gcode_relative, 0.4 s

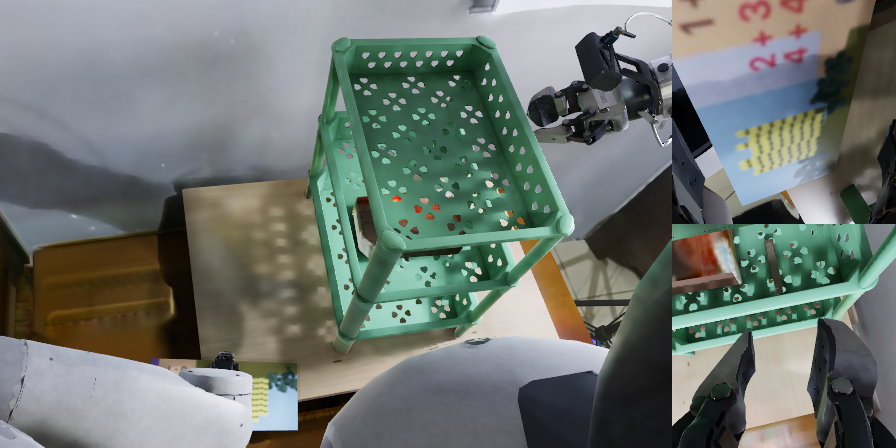R 457 -274 292, 20 78 -59, 97 -24 0, 34. L 236 190 18, 33 -7 -94, 92 -20 34, 112. Camera 30 197 858, 47 -23 -85, -22 -96 15

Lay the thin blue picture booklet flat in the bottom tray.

T2 G91 G1 X-14.2 Y3.4 Z-3.8 A-3.6 B-14.9 C0.9 S111.6
